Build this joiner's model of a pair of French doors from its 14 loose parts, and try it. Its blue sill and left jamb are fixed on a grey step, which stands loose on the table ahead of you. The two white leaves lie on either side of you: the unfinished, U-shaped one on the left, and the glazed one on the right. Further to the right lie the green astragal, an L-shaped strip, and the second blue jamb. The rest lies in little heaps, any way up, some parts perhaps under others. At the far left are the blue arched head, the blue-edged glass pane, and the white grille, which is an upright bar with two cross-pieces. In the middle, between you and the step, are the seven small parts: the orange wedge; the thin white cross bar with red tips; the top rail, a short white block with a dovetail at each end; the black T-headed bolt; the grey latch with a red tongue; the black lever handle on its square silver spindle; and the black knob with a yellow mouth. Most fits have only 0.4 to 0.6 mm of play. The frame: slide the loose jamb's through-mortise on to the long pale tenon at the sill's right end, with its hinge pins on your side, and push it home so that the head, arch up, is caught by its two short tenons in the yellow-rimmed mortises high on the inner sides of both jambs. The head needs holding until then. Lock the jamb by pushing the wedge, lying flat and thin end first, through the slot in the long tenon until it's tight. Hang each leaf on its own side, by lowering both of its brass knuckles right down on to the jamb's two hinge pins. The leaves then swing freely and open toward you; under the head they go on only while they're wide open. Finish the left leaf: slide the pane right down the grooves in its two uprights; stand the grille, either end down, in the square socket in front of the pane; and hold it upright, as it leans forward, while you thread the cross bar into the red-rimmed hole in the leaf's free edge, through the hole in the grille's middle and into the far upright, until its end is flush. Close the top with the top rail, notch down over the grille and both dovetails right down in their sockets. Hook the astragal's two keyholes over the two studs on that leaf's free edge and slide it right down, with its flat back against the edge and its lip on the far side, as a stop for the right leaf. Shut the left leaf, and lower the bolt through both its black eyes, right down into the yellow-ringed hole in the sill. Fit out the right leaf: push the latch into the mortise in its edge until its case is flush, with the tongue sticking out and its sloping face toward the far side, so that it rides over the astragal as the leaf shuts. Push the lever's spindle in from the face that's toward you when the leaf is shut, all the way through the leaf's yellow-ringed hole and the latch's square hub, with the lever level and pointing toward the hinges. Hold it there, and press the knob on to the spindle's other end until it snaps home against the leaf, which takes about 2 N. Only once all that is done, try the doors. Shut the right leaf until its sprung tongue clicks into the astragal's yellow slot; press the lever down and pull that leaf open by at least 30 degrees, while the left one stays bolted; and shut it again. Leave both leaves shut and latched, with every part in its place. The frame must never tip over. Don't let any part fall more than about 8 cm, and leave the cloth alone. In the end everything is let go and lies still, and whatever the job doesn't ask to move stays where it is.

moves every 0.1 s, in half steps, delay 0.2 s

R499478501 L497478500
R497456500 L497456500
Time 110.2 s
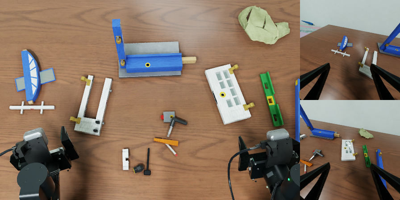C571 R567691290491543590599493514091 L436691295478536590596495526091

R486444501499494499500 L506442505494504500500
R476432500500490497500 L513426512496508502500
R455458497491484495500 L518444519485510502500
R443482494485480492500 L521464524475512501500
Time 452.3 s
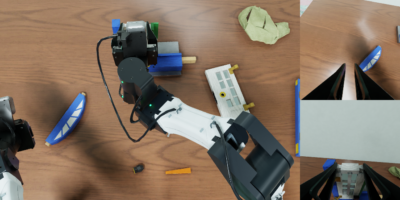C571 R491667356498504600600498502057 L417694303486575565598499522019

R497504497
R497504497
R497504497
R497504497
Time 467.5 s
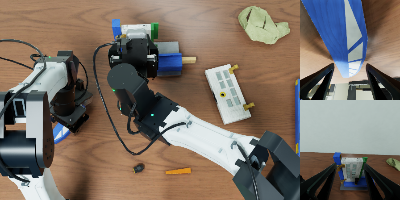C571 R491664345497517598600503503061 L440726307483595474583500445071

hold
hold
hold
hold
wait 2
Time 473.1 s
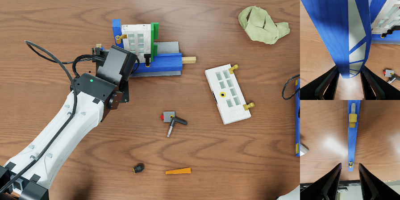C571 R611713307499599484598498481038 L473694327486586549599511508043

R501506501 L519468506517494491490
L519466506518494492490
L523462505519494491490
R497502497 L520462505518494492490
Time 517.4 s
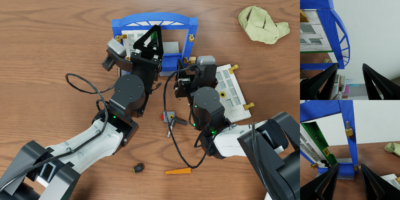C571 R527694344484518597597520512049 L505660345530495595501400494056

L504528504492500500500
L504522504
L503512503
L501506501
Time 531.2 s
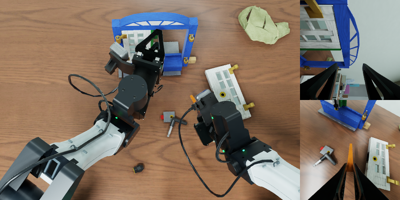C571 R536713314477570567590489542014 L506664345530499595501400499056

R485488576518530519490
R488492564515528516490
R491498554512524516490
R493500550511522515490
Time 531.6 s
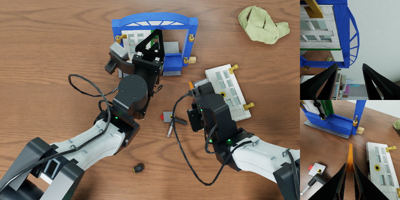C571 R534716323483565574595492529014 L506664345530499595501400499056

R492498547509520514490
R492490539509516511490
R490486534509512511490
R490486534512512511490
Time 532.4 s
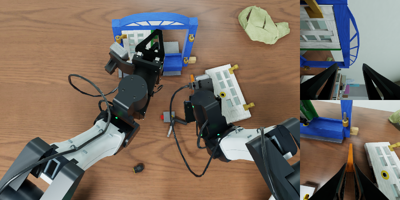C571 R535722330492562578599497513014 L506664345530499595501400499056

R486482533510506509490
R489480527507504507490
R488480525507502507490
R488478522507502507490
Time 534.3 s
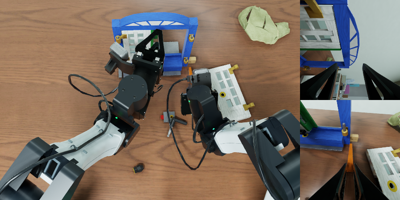C571 R532720336492558581600502509014 L506664345530499595501400499056

R502496510
R503498506
R503498506
R503498506
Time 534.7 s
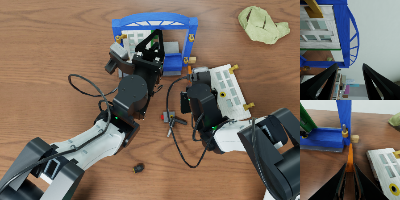C571 R532720337491557581600502509014 L506664345530499595501400499056

R503498506
R503498503
hold
hold
hold
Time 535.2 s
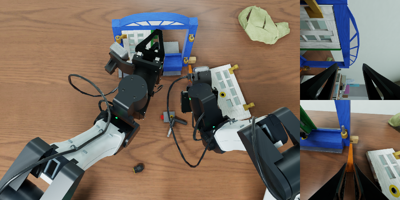C571 R532720338491557582600503509014 L506664345530499595501400499056

hold
R502500504
R502502510501500499490
R501502514
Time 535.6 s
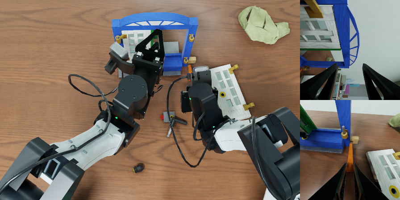C571 R532720338491557582599502510014 L506664345530499595501400499056

R501502514
R499500510
R500500506
hold
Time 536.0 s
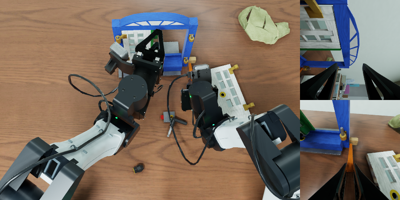C571 R533720340491556582600502510014 L506664345530499595501400499056

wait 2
R499500501
R499500504
R497500506
R500502506
R502502504
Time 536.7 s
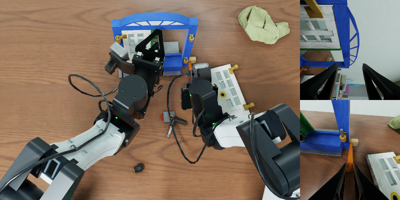C571 R533720340491556582599502510014 L506664345530499595501400499056

R502502504501500501490
R502500504
hold
hold
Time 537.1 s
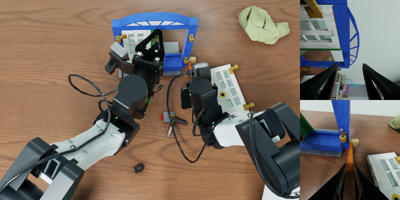C571 R533721341490556582599502510014 L506664345530499595501400499056

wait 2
R500498503
R500500506
R500500506499500499490
R500500506
R499500504
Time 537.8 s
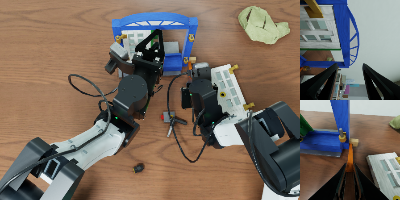C571 R533721341490556583599502510014 L506664345530499595501400499056

hold
hold
hold
hold
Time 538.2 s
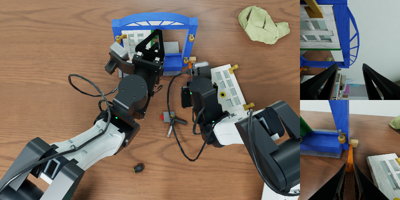C571 R533721342490556582599502510014 L506664345530499595501400499056

hold
hold
hold
R497488503500500503490
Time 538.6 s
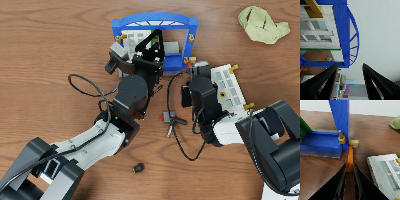C571 R533721342490556582599502510014 L506664345530499595501400499056

R496478507
R496482507496502504490
R497486506492502503490
R497490506492500503490
R499496504489500503490
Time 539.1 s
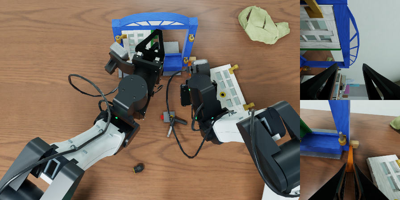C571 R532721343491559581599501510014 L506664345530499595501400499056

R500496503490500505490
R500496503492500506490
R500496497495500506490
R500498494496500504490
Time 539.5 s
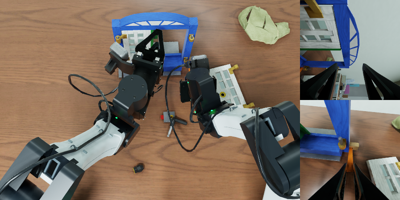C571 R532720345492563578599501510014 L506664345530499595501400499056

R501498493
R501498493
R501498493
R500498492
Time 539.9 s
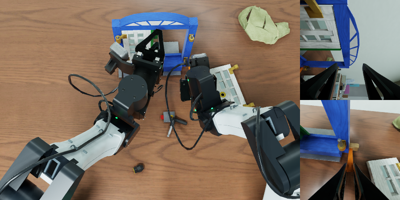C571 R532720345491563577599501510014 L506664345530499595501400499056

R500498494
R500500494
R500500494
R501498496
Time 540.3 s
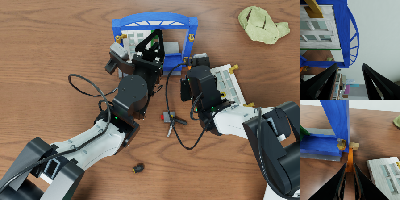C571 R532720345491564576599503510014 L506664345530499595501400499056

R501500496
R501500496
hold
hold
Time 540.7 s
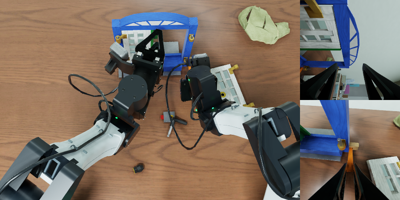C571 R532720344491564576599503510014 L506664345530499595501400499056

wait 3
R499502507
R496502513
R494502519
R494502519
R494502522
R495500523
R497500524
R498500526499500499490
R497498527
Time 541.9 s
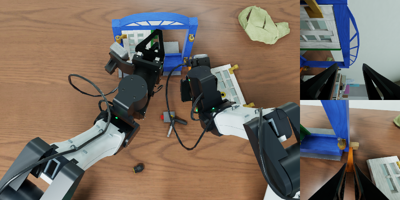C571 R532720344490565576599503510014 L506664345530499595501400499056

R497500527
R496500526
R497500524
R497500524
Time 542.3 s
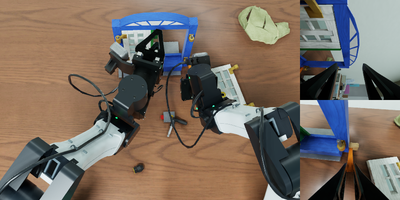C571 R532719345490566575599503510014 L506664345530499595501400499056

R497500524
R497500524
R498500517
R499500510
R498500509
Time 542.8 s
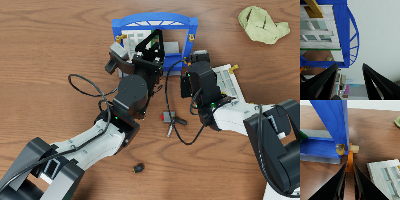C571 R532720347490565575599503510014 L506664345530499595501400499056

R499500507
R499500507
R499498507
R499498507
R500496508500500500490
R500496508
R500496508
R500496508
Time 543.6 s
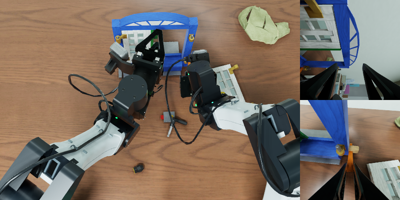C571 R532720347491566575599503510014 L506664345530499595501400499056

R500496508
R500496508
R500496508
R500496508
R500496508
R500496508
R501504499497500500490
R501510490494500497490
R501518482493498496517
R499524475493498496517
R501508469494498497513
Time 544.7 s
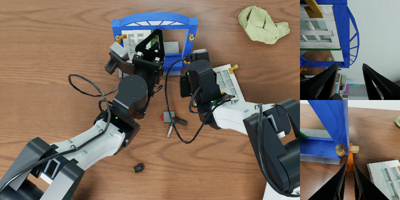C571 R532720347491566574599503510015 L506664345530499595501400499056

R501492463496500499500
R504474457500500500500
R505452456
R503454452
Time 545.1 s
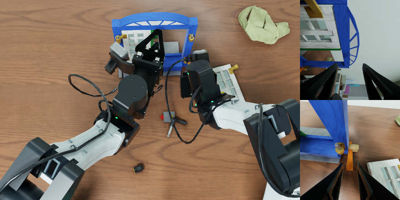C571 R533720346491567573599502510029 L506664345530499595501400499056

R503470452
R505492456
R507506463
R507510469
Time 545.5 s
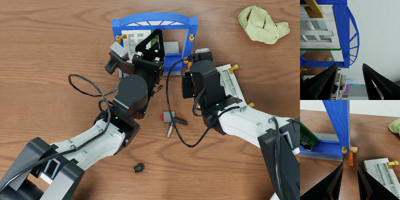C571 R532711343490565575599503511029 L506664345530499595501400499056

R506508470
R506508470
R506508470
R505504480
R504502490
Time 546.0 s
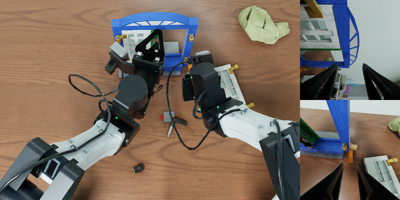C571 R533712341490566574599503511029 L506664345530499595501400499056

R503502494
R501502496
hold
hold
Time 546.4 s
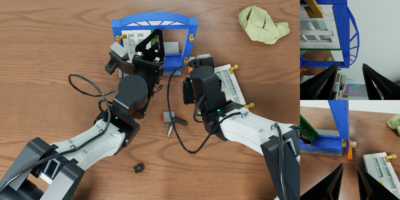C571 R533712339491567574600502510029 L506664345530499595501400499056

hold
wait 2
R512486511500500500540
R524472519497500500540
R530470514490498496540
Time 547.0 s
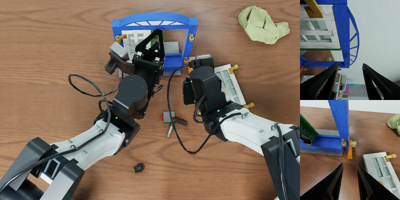C571 R533712338492567574600502509040 L506664345530499595501400499056

R538468515487496496522
R533466514487492496511
R532468510484492497500
R530470508483490495500
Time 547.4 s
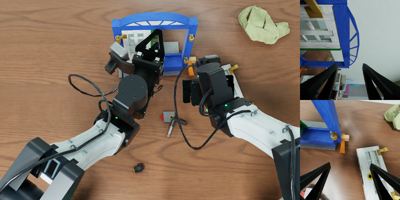C571 R540713335496576565600499508090 L506664345530499595501400499056

R532470510484490497500
R533484508483490495500
R536498505478490494500
R534498504476490494500
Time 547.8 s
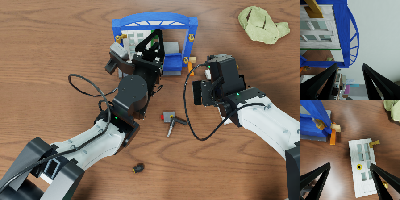C571 R549713331500586550599494509090 L506664345530499595501400499056

R536498505476490494500
R533500508477490495500
R530504508476490497500
R522506512476490500500
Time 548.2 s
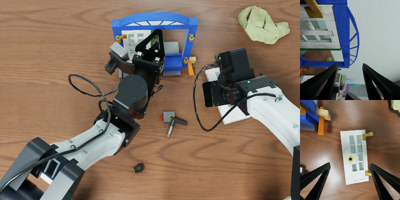C571 R555713328504592538599491512090 L506664345530499595501400499056

R512506516477490501500
R505506518478492504500
R504508520479492505500
R502510521478494507500
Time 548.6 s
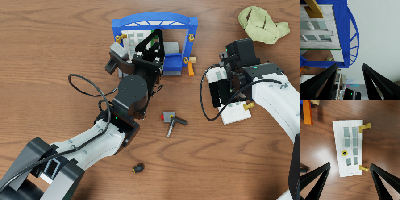C571 R560713325506597523598490516090 L506664345530499595501400499056

R504510520478496507500
R501510520481496507500
R501510520482496508500
R501510514481496507500
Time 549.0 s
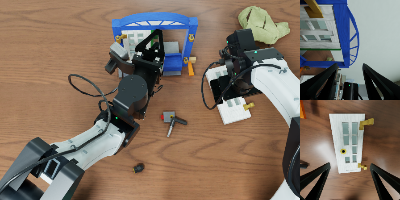C571 R561713325506599510598492518090 L506664345530499595501400499056

R499512510481496507500
R498510509481496507500
R498510509481496507500
R499510507482496508500
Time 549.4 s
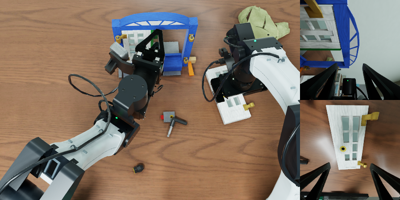C571 R561713324506600498598494520090 L506664345530499595501400499056

R500510506482496508500
R500510508483496506500
R499512513488498508500
R499514516493498507500
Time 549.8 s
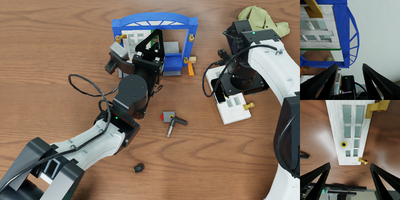C571 R561713322506599487597497522090 L506664345530499595501400499056

R499514516496498507500
R499512516496500507500
R498512514496500507500
R498514514496500507500
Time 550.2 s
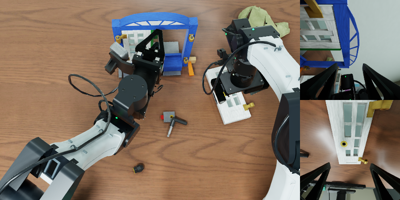C571 R561713322506599484597498523090 L506664345530499595501400499056

R499512510
R499506504
hold
hold
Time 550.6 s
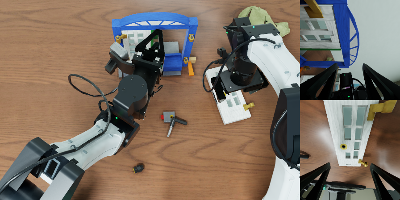C571 R561714323503598482597501523090 L506664345530499595501400499056

hold
hold
hold
hold
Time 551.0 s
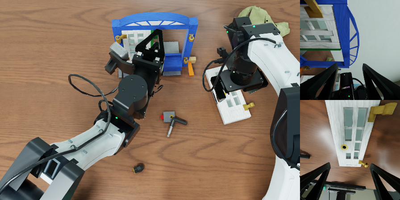C571 R561714324503598483597501523090 L506664345530499595501400499056

R501506501
R501512501
R501516501
R500518503
R501520499
R500518497
R501514493
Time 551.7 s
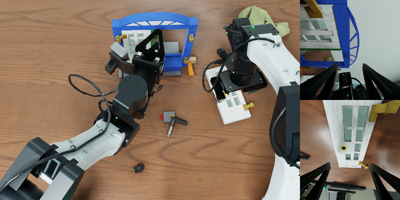C571 R561716324503598482597501523090 L506664345530499595501400499056

R501514490
R501512490
R501512490
R501512490
R501512487
